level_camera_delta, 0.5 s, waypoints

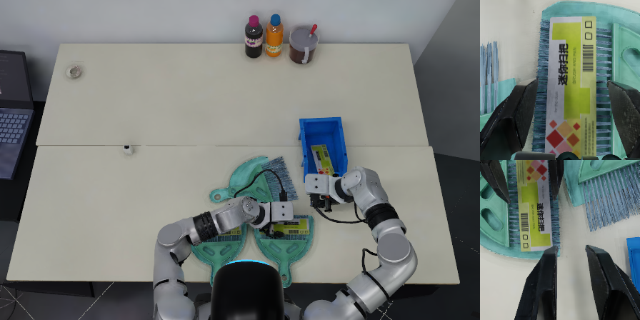R 170 1013 345, -51 86 2, 6 1 100, 21. L 93 1082 302, 63 78 -1, -2 1 -100, 56. Camera 1117, -2 91 41, 100 2 0

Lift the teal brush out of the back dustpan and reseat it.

R500500500500500500501 L500465499498500499501
